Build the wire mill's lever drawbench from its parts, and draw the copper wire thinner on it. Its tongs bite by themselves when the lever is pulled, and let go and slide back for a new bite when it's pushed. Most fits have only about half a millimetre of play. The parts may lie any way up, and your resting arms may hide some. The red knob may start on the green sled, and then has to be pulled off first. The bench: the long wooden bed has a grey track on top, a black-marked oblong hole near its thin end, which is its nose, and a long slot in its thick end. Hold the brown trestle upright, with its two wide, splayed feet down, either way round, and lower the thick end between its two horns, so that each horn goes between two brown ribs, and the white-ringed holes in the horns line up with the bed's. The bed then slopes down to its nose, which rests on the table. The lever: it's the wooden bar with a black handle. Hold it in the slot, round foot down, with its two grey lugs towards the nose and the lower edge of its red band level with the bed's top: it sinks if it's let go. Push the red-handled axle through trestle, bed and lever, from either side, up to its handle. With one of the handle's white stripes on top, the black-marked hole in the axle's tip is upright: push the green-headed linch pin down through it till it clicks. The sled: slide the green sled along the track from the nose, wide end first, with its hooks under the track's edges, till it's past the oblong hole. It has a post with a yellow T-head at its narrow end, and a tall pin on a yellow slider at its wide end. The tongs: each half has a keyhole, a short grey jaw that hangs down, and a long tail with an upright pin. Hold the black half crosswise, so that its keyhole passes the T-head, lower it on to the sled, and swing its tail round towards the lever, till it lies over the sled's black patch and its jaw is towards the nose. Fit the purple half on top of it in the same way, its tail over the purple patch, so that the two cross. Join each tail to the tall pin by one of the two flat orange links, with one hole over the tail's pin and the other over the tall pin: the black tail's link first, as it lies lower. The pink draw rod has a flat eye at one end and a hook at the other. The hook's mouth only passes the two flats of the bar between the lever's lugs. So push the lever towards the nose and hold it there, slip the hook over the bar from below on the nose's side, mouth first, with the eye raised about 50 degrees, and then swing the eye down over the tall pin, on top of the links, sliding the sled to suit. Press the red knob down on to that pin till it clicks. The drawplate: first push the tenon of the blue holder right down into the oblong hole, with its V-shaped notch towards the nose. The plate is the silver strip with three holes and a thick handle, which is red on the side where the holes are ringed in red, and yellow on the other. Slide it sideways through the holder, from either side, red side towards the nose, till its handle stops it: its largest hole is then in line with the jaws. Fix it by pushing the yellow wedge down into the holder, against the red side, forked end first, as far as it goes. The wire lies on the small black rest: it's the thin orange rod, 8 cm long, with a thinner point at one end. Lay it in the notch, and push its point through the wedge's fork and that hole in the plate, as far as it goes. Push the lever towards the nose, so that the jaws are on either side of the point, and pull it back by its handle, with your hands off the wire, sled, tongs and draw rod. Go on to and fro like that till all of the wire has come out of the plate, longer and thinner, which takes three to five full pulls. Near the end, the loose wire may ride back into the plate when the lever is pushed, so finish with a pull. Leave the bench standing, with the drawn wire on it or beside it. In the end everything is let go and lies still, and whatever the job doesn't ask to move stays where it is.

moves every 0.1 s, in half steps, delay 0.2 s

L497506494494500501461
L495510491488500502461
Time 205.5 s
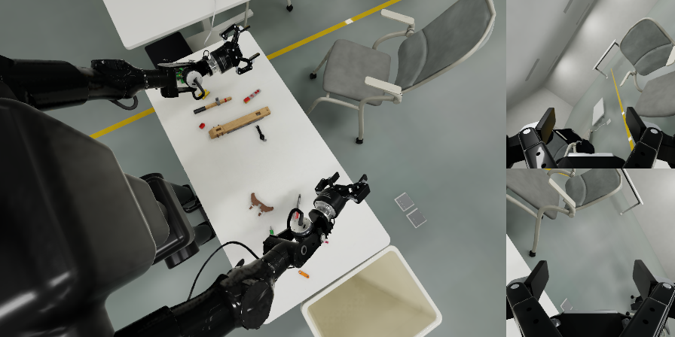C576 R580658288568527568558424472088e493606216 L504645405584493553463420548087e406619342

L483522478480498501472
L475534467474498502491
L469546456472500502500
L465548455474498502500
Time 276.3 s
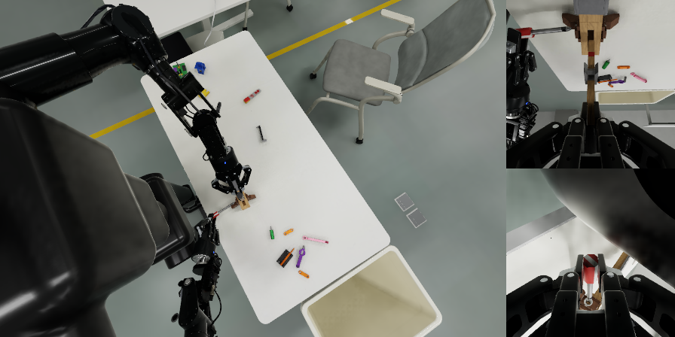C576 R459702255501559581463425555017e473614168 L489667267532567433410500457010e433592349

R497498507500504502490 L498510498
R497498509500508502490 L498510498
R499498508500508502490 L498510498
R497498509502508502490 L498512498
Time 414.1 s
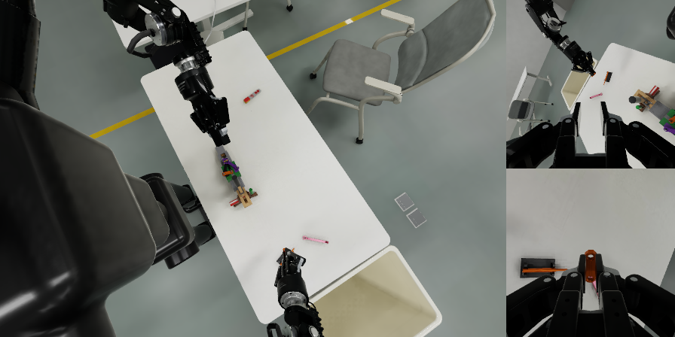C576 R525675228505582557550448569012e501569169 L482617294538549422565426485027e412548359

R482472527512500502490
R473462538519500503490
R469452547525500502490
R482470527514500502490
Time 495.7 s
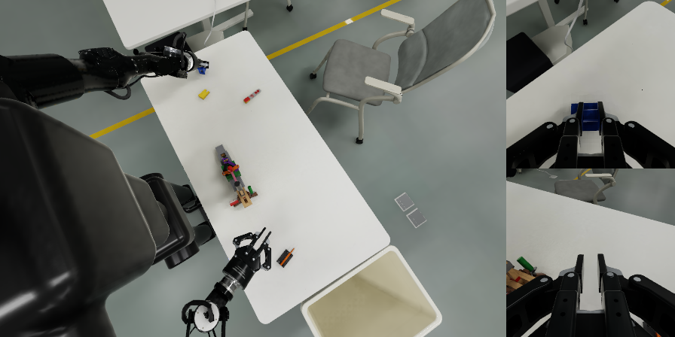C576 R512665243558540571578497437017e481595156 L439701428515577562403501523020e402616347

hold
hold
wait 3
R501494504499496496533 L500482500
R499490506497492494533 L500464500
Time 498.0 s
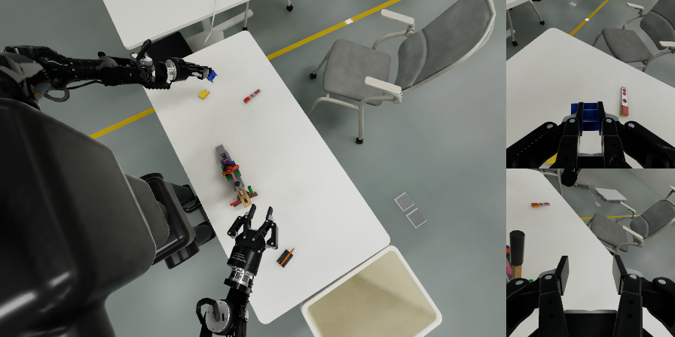C576 R507643262532530590589457482049e484587154 L457672395563560549426527561020e364609342

R495478533500486486500 L523476448502510490490
R496472539499484482500 L529472435502514488490
R498480525502490488500 L516486459501508494490
R496482527502488490500 L516484459501508494490e492508485
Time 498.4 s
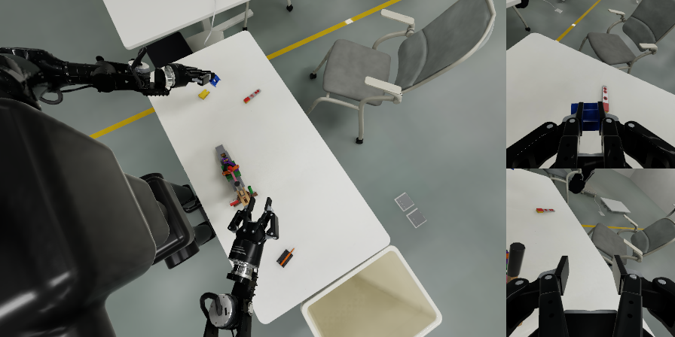C576 R505639267526528592586449491049e486587156 L461668385570555546432530567020e362609341

R495482533502486486500 L523476448502510490490
R496476541503484481500 L528472433502512488490
R498486527502490488500 L516484459501508492490
R500488524502490490500 L518484459501508492490
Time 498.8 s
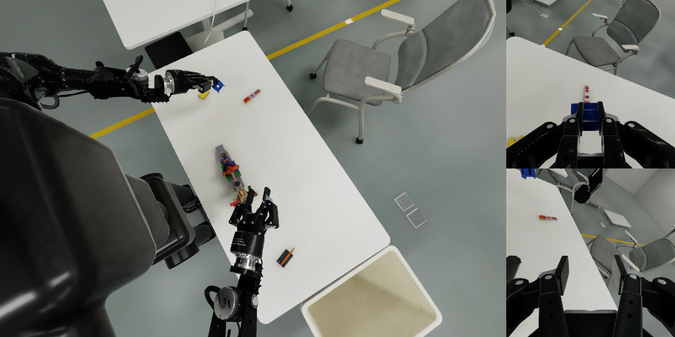C576 R504636272521525595582443497049e488588158 L465664377575551542438532572020e360610338

R497490531502488486500 L523478448503510491490
R497486537504486483500 L528472433502512488490
R498492525502492490500 L518482461501506492490
R499494520503492491500 L518484459501506492490
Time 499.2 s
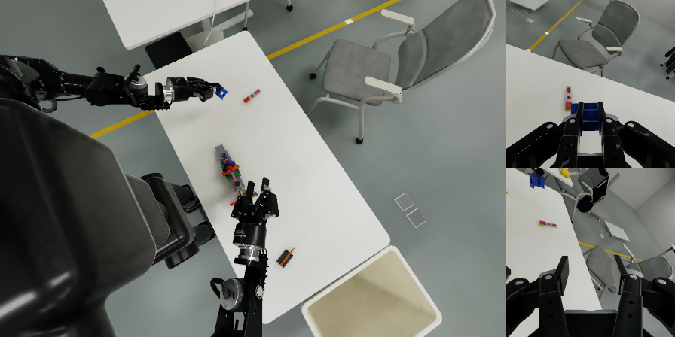C576 R503633279514521597575434504049e490590162 L470659366582544536447534578020e360611336

R496496525502490488500 L525476448502510490490
R496496529502488486500 L531470435502512488490
R497498519501492492500 L518482461501506492490
R498498516503494493500 L520480459501506492490
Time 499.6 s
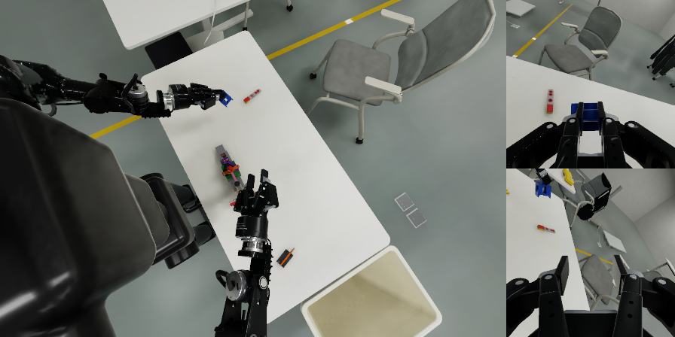C576 R502632284509519598569428507049e492592165 L475655356587539532454536581020e360613335

R497500519503492491500 L525474448504510489490
R497500523502492490500 L533468434504512485490
R498498514501496492500 L520480461500508490490
R498500512501496494500 L520480461500508490490
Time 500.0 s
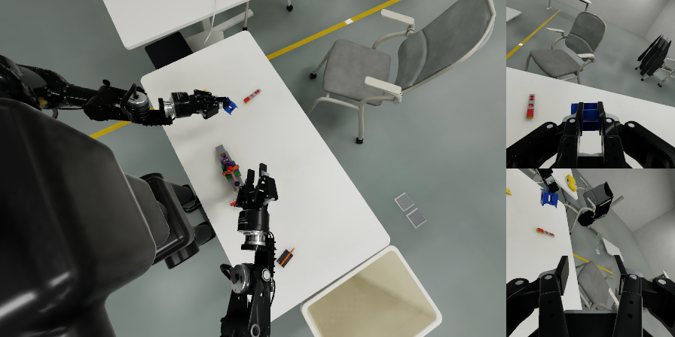C576 R502632287505517598564423510049e493594168 L479651346591532527462536585020e361615333

R498502512503494493500 L525474448504510487490
R500502516503494493500 L531470435504512485490
R500500510501496496500 L520480461500506490490
R499498508501496496500 L520480461500508490490
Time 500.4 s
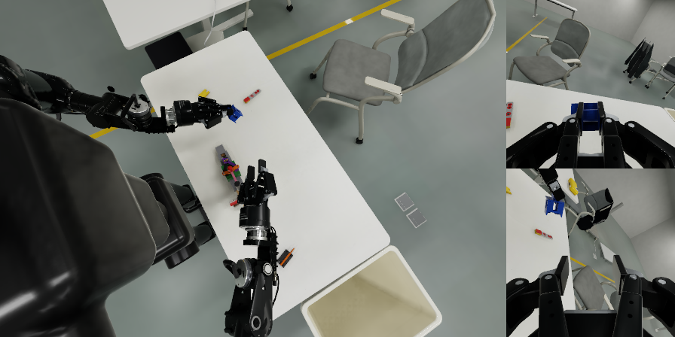C576 R501632290502515599559420511049e494595170 L484647336595525521471536589020e364618331

R499502508501496496500 L526474447504512487490
R500502510501496496500 L531470435506514483490
R499500506 L520478461502506490490
R499500504 L520480461502508490490
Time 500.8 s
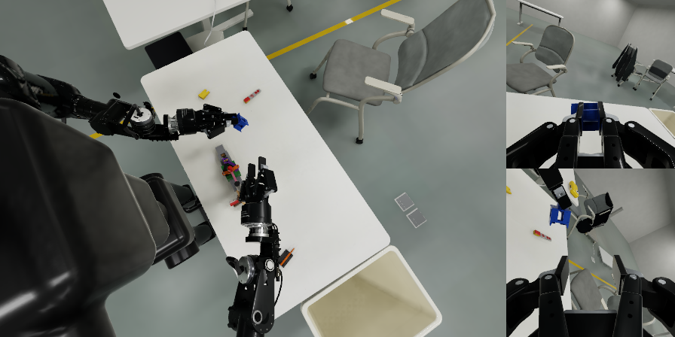C576 R501633291500515599557419512049e495596172 L488643328597519515479536591020e366620329

R499500504500498498500 L526474447506512483490
R499500504 L531472437505514481490
L519482463502508490490
L517480467502510488490
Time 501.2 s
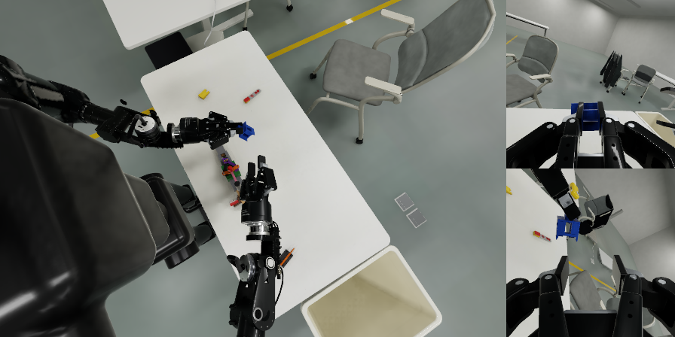C576 R501633292499514599555418512049e495596173 L493638316599507507491534594020e370624327

L518480461504512485490
L518480461504512485490
L516482469502508488490
L511488480503504491490
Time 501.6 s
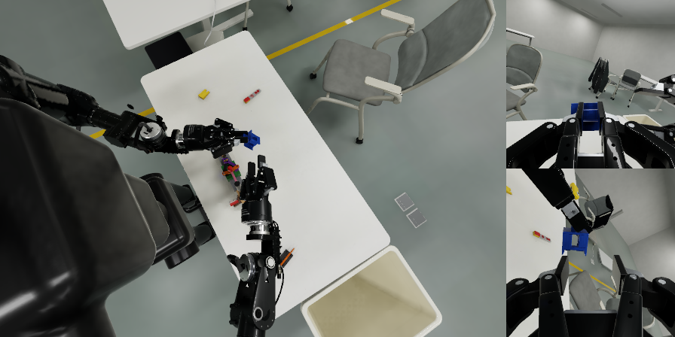C576 R501633292499514599555418512049e495596173 L497635308600498499501531595020e374626326

L509490482503506491490
L508490485502508490490
L508490485502506490490
L506492485503506491490
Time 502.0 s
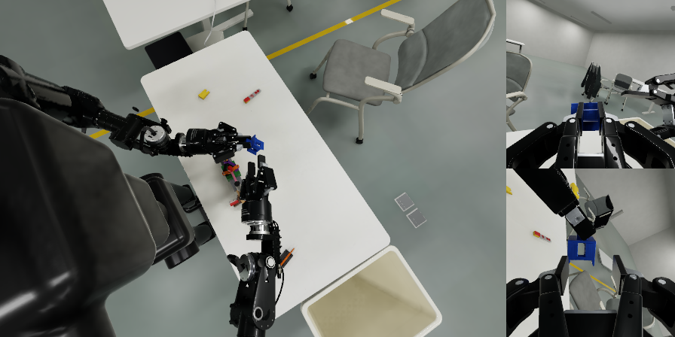C576 R501633292499514599555417512049e495596173 L499633304600492494508529595020e377627326

L506490485501506492490
L506490489501504492490
L506490487503504491490
L505494491501504494490
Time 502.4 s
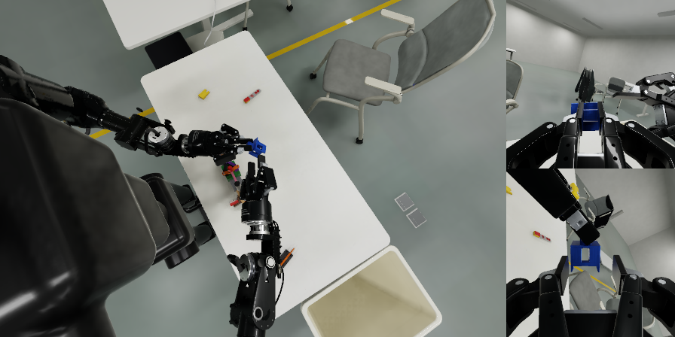C576 R501633292499514599555417513049e495596173 L500632302599487490513527595020e379628326

L501496496
hold
hold
hold
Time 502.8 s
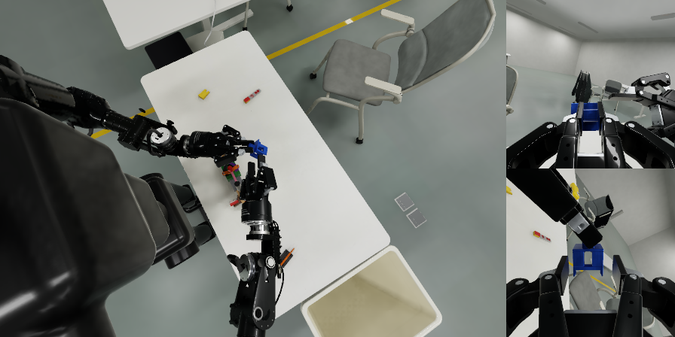C576 R501633292499514599555417513049e495596173 L500631300598484488516525595020e381628326

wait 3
R499500506
R498502510
R496502513
R496504513
R496502513498502500500
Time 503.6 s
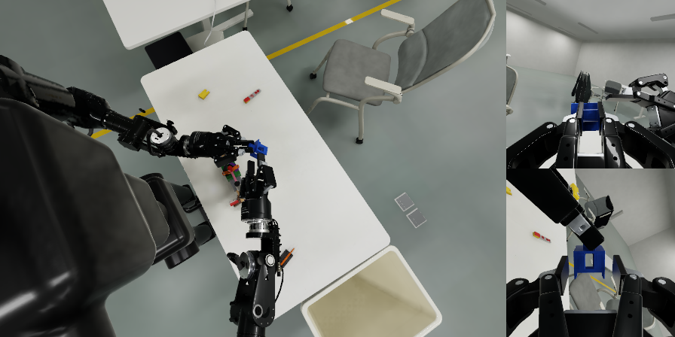C576 R501633294499514599555417513049e495597174 L500630300598483488516526595020e381628326

R498504512
R496500515
R498502514
R499500508
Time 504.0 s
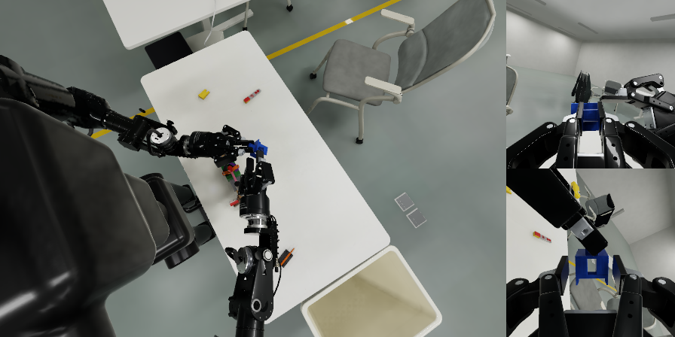C576 R500634296500515599555418513049e495598176 L500630300598483488516526595020e381628326

R501502508
R502502512
R501500510
R501500506
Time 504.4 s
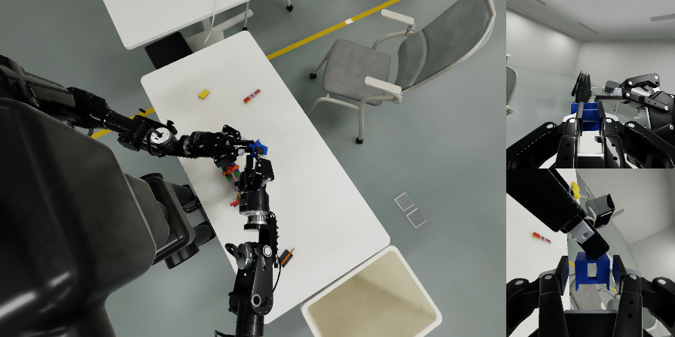C576 R500634298500515599555418513049e496599178 L500630300598483488516526595020e381628326

R501502506
R501502504
hold
hold
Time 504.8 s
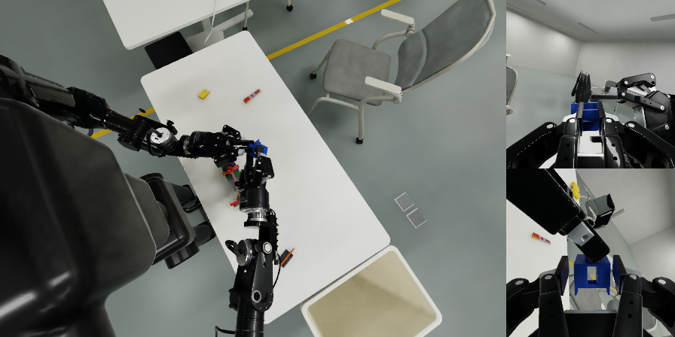C576 R500634300500515599555418513049e496600179 L500630300598483488516526595020e381628326

hold
R500500500498500500475
R500500500498500500475
R500498500500500500483
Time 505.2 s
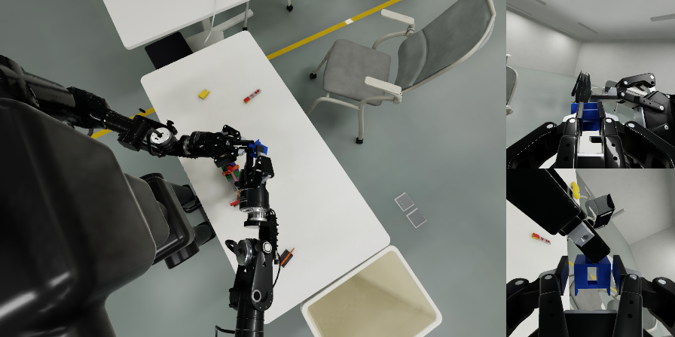C576 R500634300500515599555418513045e496600179 L500630300598483488516526595020e381628326

R498500500500500500488
R498500500500500500488
R498502500500500502488
R498500500
R500500500
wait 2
L502500500500500500514
L502500500500500500510
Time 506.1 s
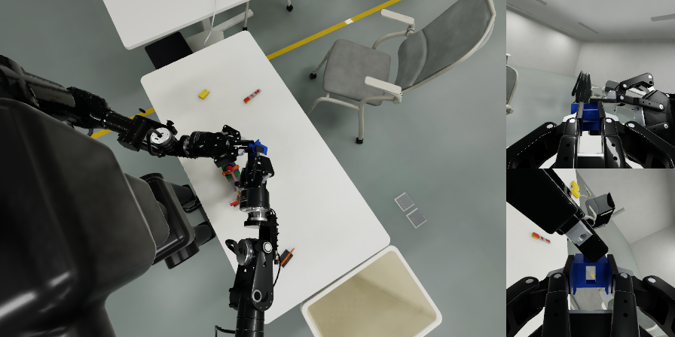C576 R500634300500516599556418513037e496600179 L500631300598483488516526595020e381628326

L500500500500500500507
hold
hold
hold
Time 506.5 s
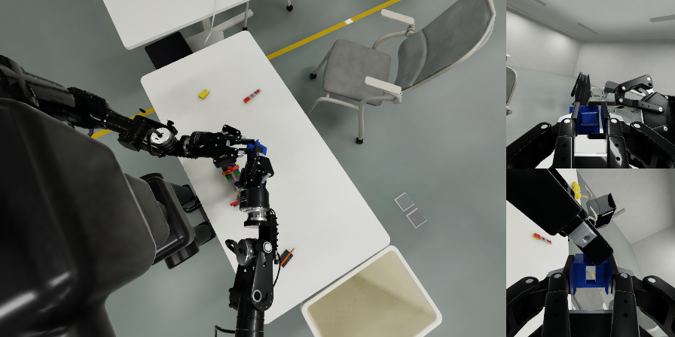C576 R500634300499516599556418513037e496600179 L500630300598483488516526595029e380628326

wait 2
L482504503
L464508505
R500500500499498492490 L460510504507500505500
R500500500498498486490 L466508503514500510500
R500500500497496480490 L480504501522502515500
R500500498498496476490 L490500501529502520500
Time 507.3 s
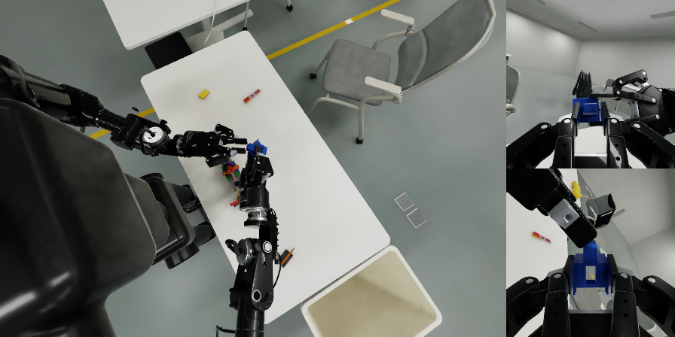C576 R500634300500516599553416514037e496599179 L495631301598485488516523596029e376626327

R502500498497494468490 L496494503531504520500
R500500498497494464490 L498490502531506518500
R500498500497494464490 L500488502533506517500
R500498500497492464490 L500486502533508517500
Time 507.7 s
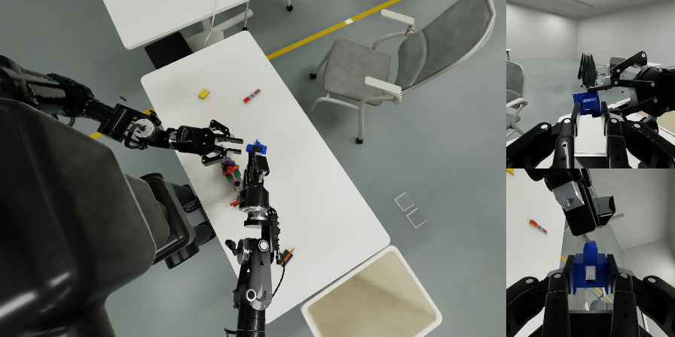C576 R500635300500518598535408517037e497598180 L493632300599503484516505599029e373622333

R502498500496492462490 L502484502531510518500
R502498498496494462490 L502484502531510518500
R500500498495494464490 L504482501531512516500
R500500498495492464490 L506482501531514516500
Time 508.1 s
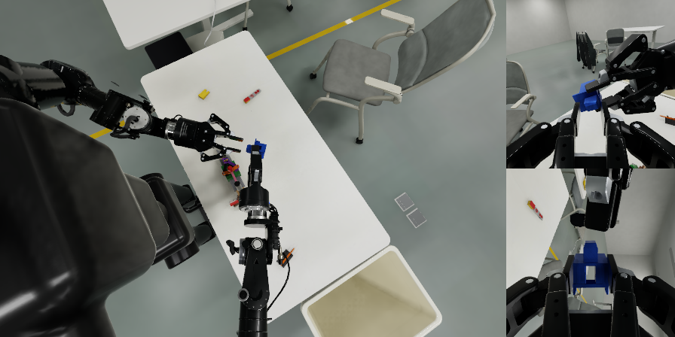C576 R500635300500520598511403520037e498596180 L492631301596519482521488597029e375619339

R500498500497492464490 L508480501531516516500
R502500500495492464490 L508478499531516516500
R500500498495492464490 L508478501531518516500e592402587
R502498498496492462490 L510478502530520514500
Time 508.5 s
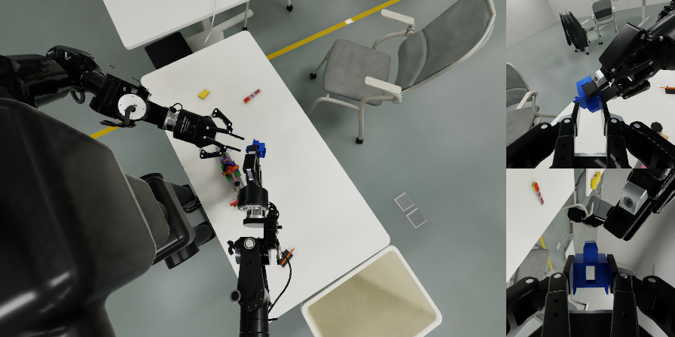C576 R499636300500524597481405523037e500594181 L493630300590539479534470589029e385612348

R502500498494490462490 L517470518536520511500
R502500500495490464490 L518470511534520511500e587354540
R502498500497492464490 L520468511534520509500
R502500498495492464490 L521468507530522510500
